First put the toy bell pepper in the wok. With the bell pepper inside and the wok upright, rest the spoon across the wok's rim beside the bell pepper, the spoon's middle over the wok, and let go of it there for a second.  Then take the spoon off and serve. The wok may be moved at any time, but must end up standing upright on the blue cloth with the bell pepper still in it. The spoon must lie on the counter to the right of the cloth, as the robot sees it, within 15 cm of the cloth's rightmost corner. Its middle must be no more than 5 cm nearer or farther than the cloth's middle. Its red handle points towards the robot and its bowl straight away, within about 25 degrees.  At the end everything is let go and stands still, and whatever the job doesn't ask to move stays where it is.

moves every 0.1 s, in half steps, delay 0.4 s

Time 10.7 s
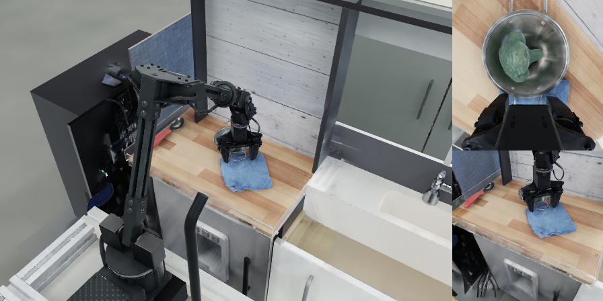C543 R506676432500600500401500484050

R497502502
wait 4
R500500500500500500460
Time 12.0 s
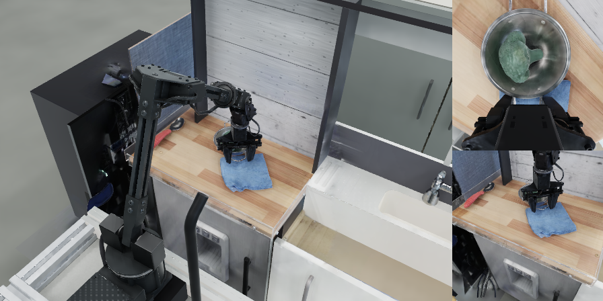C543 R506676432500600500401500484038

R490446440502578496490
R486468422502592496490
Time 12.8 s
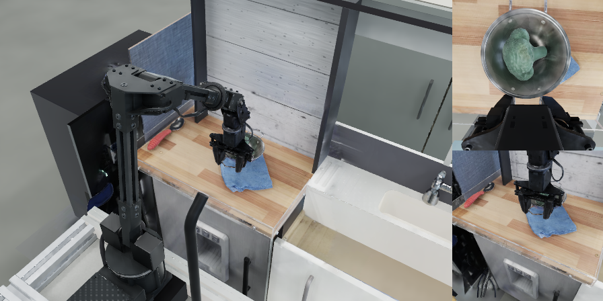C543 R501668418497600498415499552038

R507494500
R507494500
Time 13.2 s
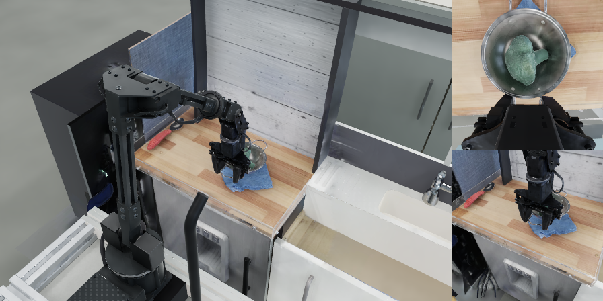C543 R501670414497600498419499559038

R504496499
hold
hold
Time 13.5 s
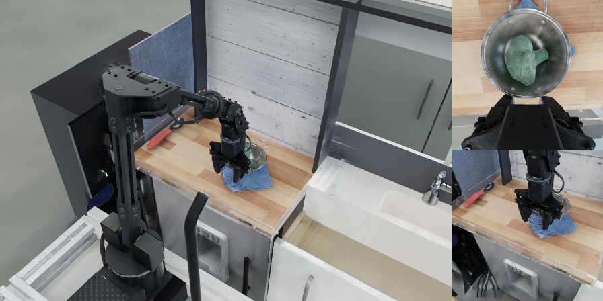C543 R501670414497600498419499559038

hold
hold
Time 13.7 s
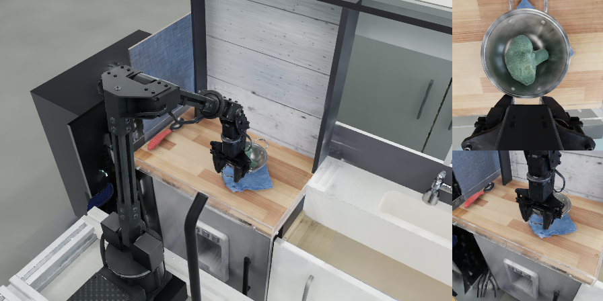C543 R501670414498600499420499560038

R497516502
R492534506
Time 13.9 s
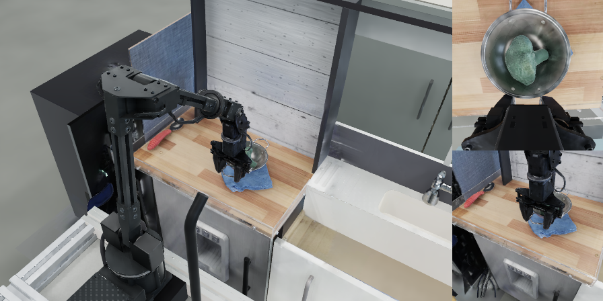C543 R501670414498600499420499560038

R491534502
R492530496495498504490
R494516499
R494508499
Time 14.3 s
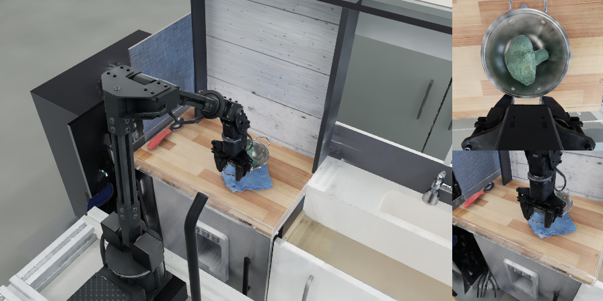C543 R502670415500600501420499560038

R494504499
R496504501
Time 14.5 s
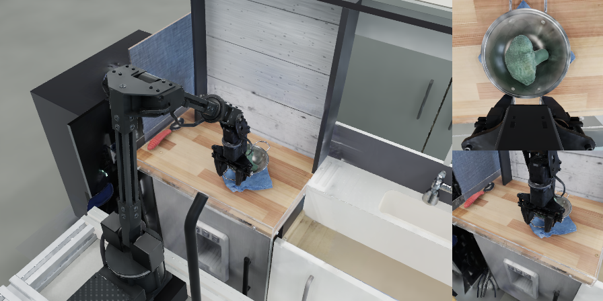C543 R502673414500600501420499560038

R494504499
R496504501
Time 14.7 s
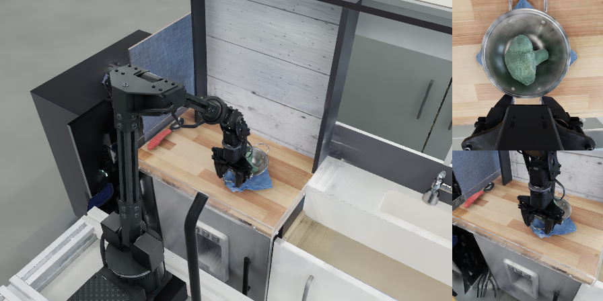C543 R502674414499600501420499560038

hold
R496502501
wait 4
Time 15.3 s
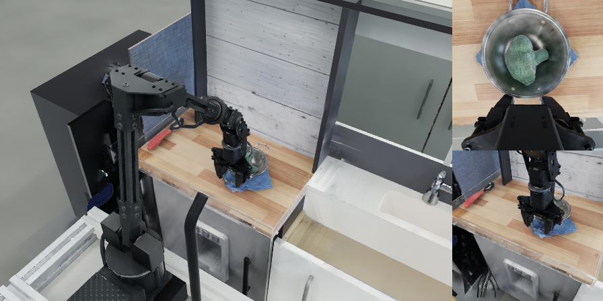C543 R502674414499600500420499559038

R500500500498500501514
R500500500500500500511
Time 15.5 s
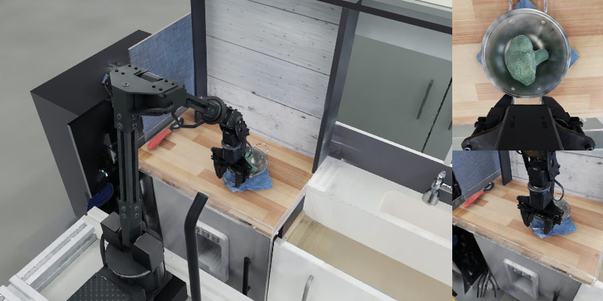C543 R502674414499600500419499559038

R499500498500500500508
hold
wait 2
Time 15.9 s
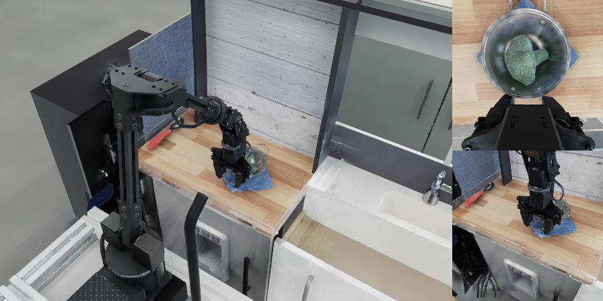C543 R502675414499600500419499559043

R496470505
R496438511
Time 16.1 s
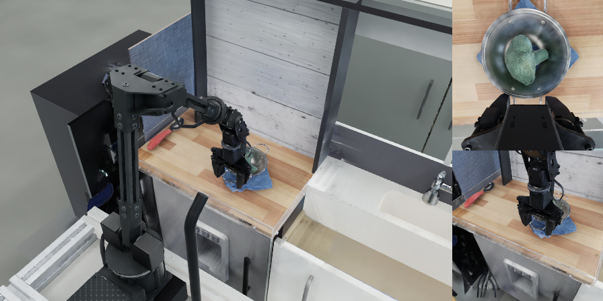C543 R502675414499600500419499559047

R459440541506498501500
R423452571511498504500
R394480582506490511500
R387496586507490512500
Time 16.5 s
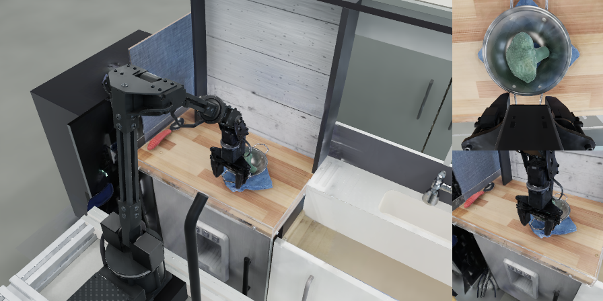C543 R501674414498600499419499559047

R384502585506490515500
R386504584506488515500
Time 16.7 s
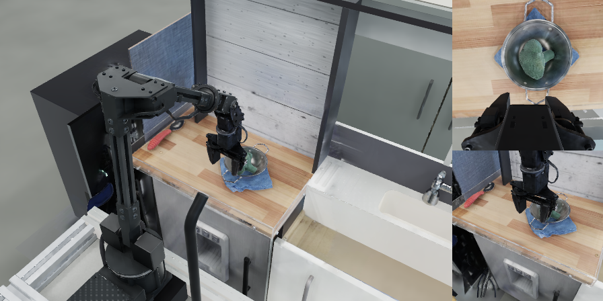C543 R497667419498600502420498560047

R393508581506490511500
R398512577504492509500
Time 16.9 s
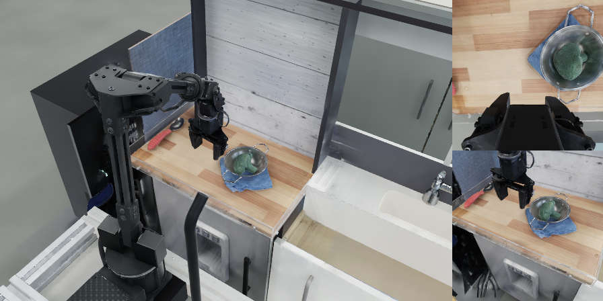C543 R489664426496600505419494558047

R426524551503496508500
R452534529
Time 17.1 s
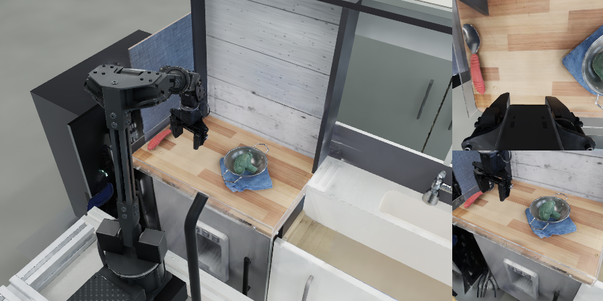C543 R475664437490599509418486555047

R480524513
R493508508
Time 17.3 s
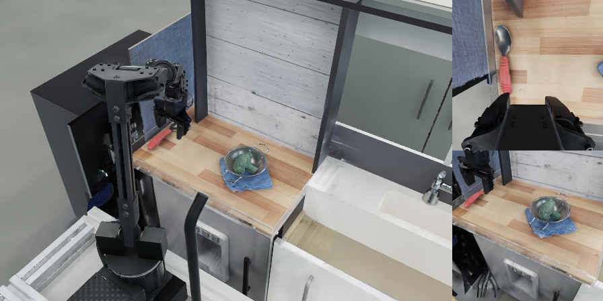C543 R465664445486598511417482553047

R499498506
R499498506
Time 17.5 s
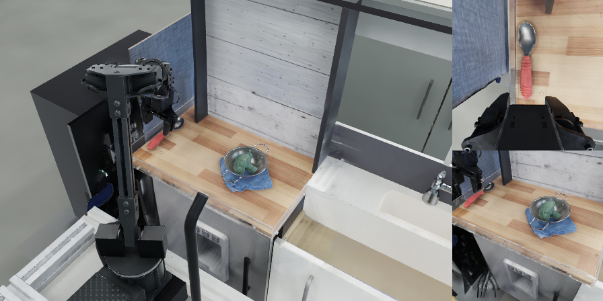C543 R458667449484598511416481551047

hold
hold
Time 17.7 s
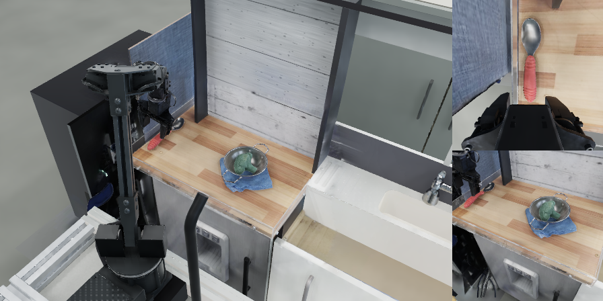C543 R457669450484598510416481551047

hold
hold
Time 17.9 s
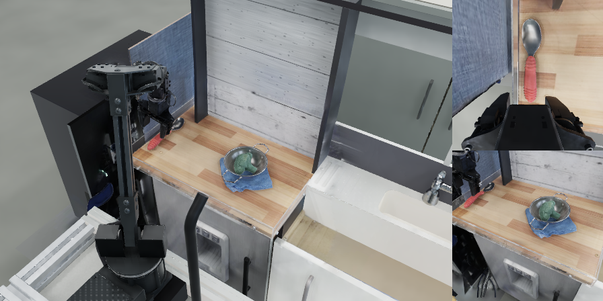C543 R457669450484598510416481551047

hold
R500516497498498501482
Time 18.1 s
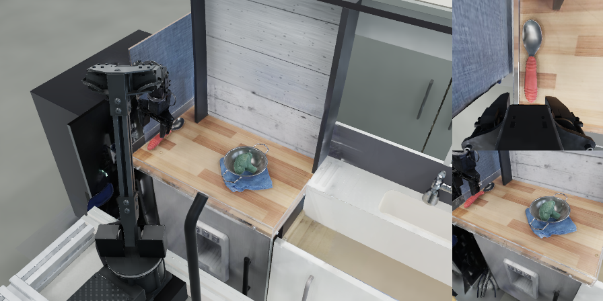C543 R457669450484598510416481551047

R500530493497498500482
R501536492497498500490
R501534494
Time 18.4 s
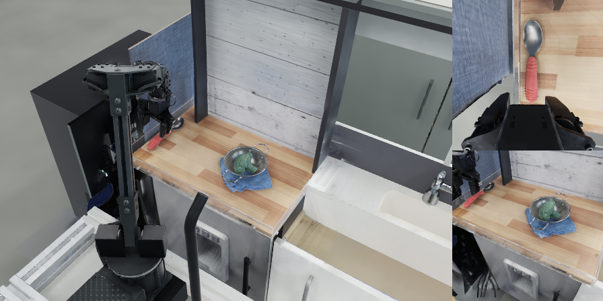C543 R456669451483598511417480551047

R500530493
R500524493
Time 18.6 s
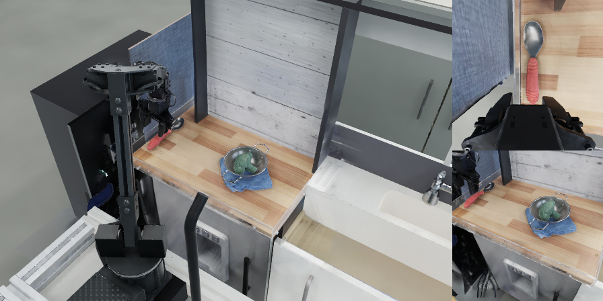C543 R456670451483598512417479552035

R502514493
R502508496
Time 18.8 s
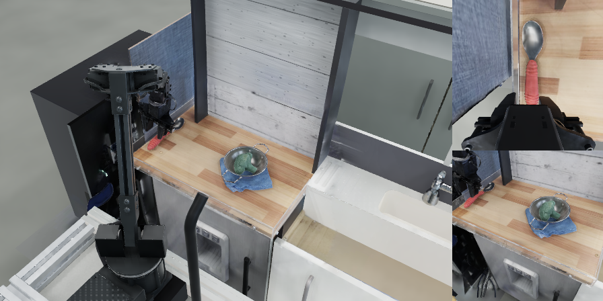C543 R456672452483598512417479552030

R501504494
R502502496
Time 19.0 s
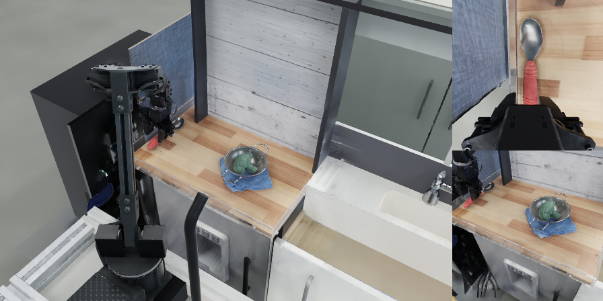C543 R456675451483598512417479552030

hold
R500502497
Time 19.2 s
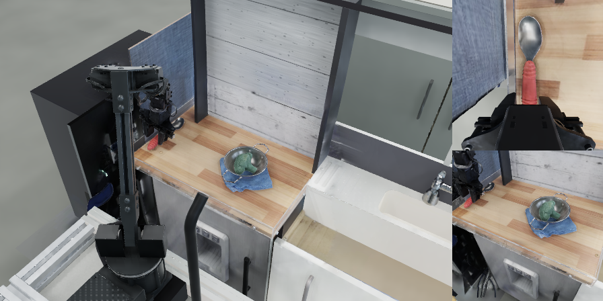C543 R456676451483598511417479552030

hold
R502506496499500498500
R504510495496502498500
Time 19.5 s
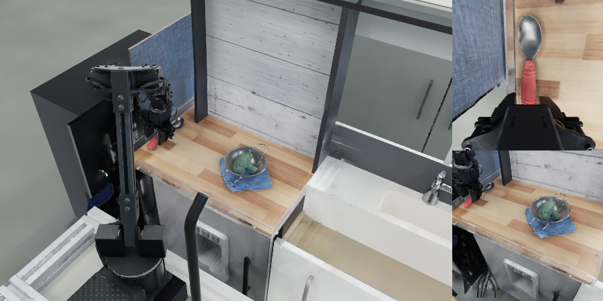C543 R456677451483598511417480552030

R503508500496500495500
R502506503498498494500
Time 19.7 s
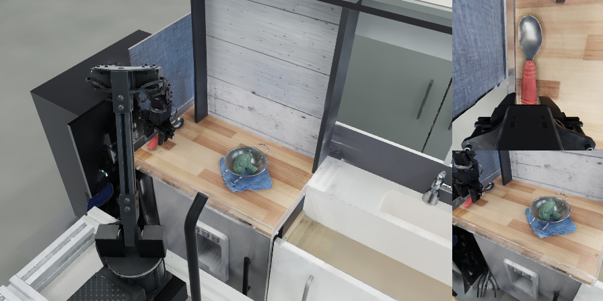C543 R456677451483598511417480551030

R503504500493500488500
R502504499488500481500
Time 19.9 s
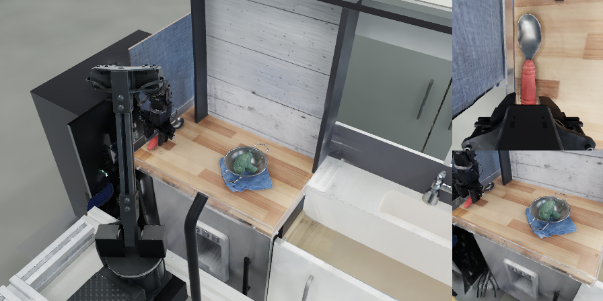C543 R456677451483598511417480552030

R500500500487498480500
R498500497486496481500
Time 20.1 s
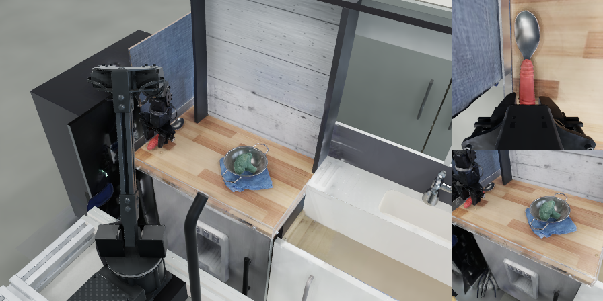C543 R456678450483598509417481552030

R496500498492496489500
hold
